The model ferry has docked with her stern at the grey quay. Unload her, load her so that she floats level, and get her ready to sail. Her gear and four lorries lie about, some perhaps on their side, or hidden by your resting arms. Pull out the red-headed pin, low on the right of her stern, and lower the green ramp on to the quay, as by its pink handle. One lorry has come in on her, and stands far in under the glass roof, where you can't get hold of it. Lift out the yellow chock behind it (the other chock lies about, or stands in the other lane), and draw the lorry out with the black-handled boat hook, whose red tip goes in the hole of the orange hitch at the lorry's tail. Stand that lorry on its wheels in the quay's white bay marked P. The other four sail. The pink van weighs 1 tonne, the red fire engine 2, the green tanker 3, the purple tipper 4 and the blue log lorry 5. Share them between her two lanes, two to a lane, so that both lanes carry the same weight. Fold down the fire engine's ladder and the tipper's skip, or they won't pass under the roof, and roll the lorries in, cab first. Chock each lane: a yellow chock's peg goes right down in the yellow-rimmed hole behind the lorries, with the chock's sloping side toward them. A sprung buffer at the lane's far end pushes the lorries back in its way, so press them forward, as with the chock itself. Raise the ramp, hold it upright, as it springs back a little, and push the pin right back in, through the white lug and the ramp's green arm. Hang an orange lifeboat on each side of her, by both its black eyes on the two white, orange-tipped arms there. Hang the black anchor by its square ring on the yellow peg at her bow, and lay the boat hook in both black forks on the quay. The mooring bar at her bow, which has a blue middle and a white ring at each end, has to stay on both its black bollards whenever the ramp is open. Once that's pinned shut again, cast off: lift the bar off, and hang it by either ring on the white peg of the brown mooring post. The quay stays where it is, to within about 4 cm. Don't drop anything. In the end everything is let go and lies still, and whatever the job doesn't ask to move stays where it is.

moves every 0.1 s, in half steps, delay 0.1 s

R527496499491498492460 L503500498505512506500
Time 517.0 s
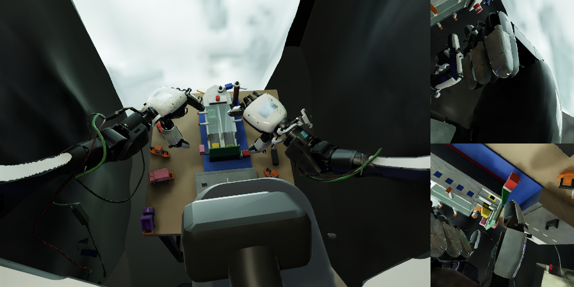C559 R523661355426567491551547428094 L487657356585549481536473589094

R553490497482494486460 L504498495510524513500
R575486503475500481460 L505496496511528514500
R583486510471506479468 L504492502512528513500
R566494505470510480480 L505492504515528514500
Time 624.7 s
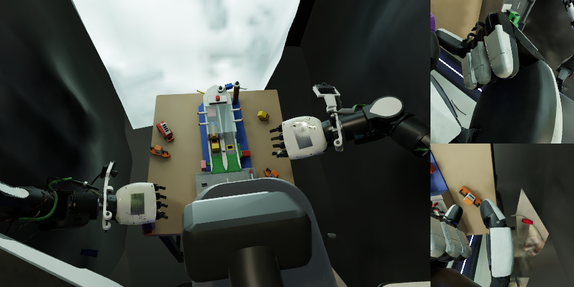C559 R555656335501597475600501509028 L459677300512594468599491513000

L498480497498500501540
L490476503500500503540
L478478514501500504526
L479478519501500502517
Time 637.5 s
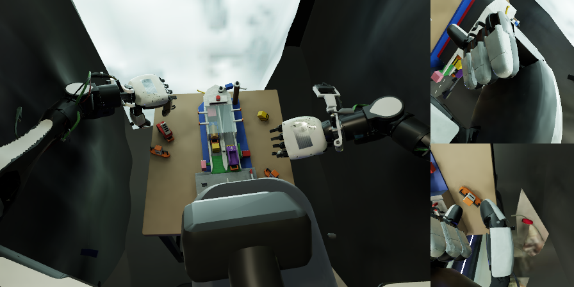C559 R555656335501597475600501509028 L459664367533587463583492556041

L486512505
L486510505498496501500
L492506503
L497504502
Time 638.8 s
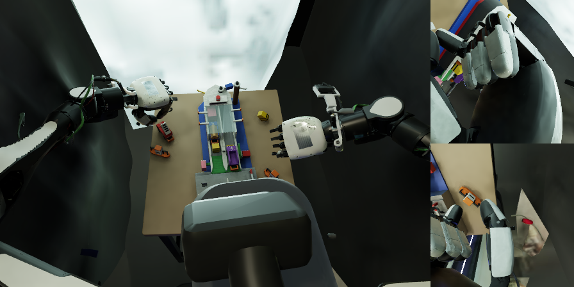C559 R555656335501597475600501509028 L461667367535587464580492559000

L518504494500496500500
L518506494
L511516494
L508526497
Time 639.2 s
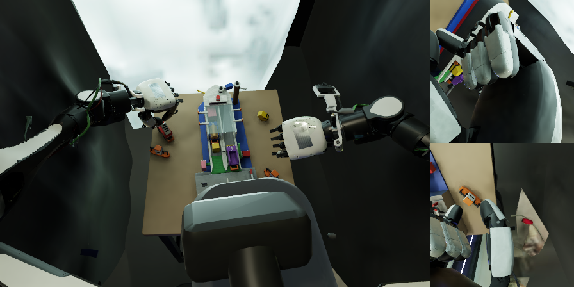C559 R555656335501597475600501509028 L464668367536586465579492560000

L498530501
L496530505
L494528509
L494526509
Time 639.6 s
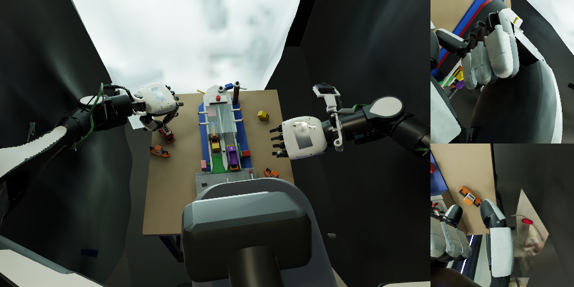C559 R555656335501597475600501509028 L463673367536587465579492561000

L496524505
L498524504
L500516500
L502512499
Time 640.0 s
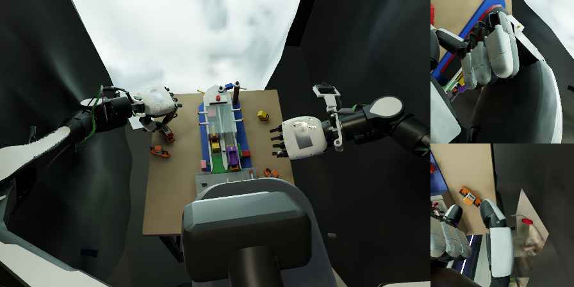C559 R555656335501597475600501509029 L463676369537586466579491561000

L504500495
L504488495
L498480494498500501540
L491476494500498500540
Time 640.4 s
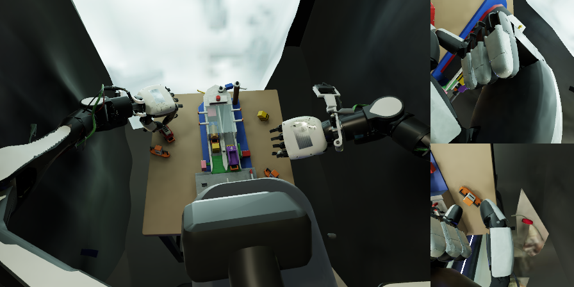C559 R555656335501597475600501509029 L463675368535586464579493560002

L484474495503498500540
L481476492503498500526
L488484494500500500517
L493490498500500500510
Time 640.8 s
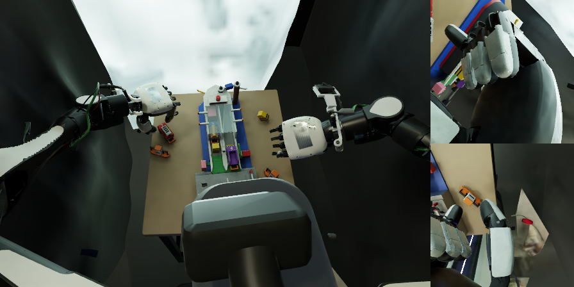C559 R555656335501597475600501509029 L461672367536586464579493561036

L497494502502500499507
L498496501502500499505
L498498501500500500505
hold
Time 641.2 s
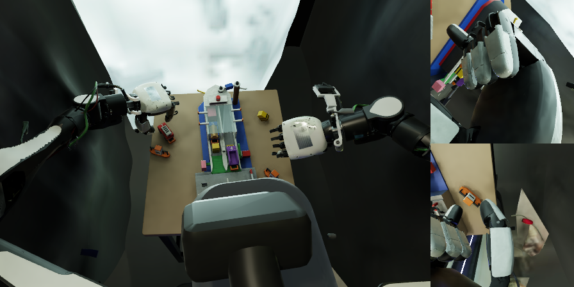C559 R555656335501597475600501509029 L461671366536586464579493561041

hold
hold
hold
L512514496
L521532491
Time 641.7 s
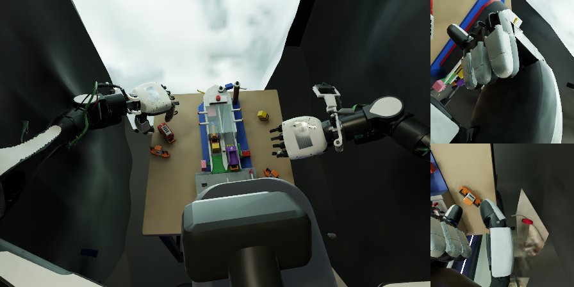C559 R555656335501597475600501509029 L461671367536586465579491561041

L523544487
L525550483
L518534487
L510526490
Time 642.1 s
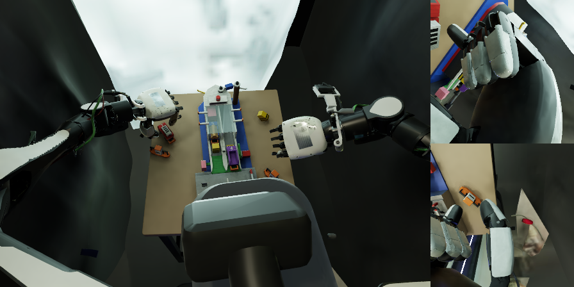C559 R555656335501597475600501509029 L464678365536587465579492561041

L508524494
L505518494
L504512495
L503504498500500500460
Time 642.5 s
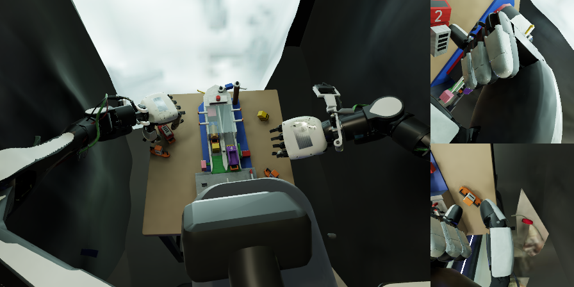C559 R555656335501597475600501509029 L465680365536586465579492561041

L502504499500500500460
L500504497498500501470
L500504497498500501478
L500504497500500500478
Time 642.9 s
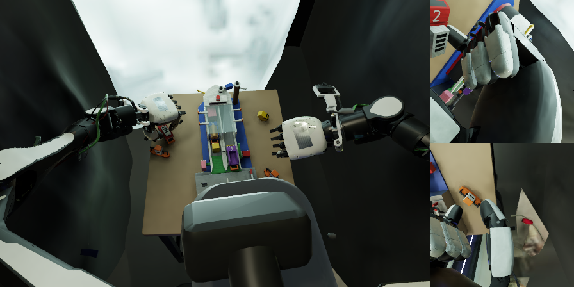C559 R555656335501597475600501509029 L465680365536586465579492561025

L499504498500500500478
L500478497
L500454497
L500458503
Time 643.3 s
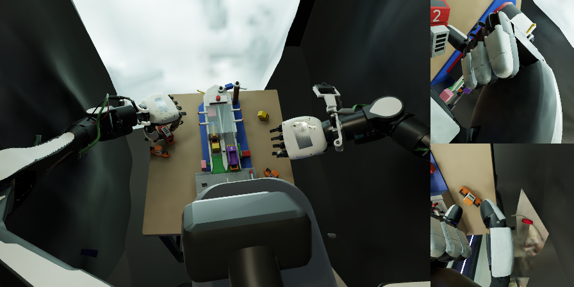C559 R555656335501597475600501509029 L466680364535586463579494561025

L497470510505496496490
L495488506
L500492503
L501494502
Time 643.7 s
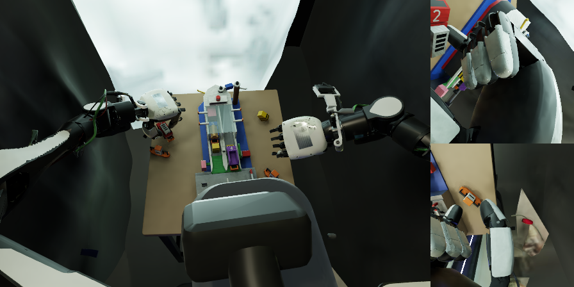C559 R555656335501597475600501509029 L465676364536586464578493562025

L501494502
L500494503
L500496503
hold
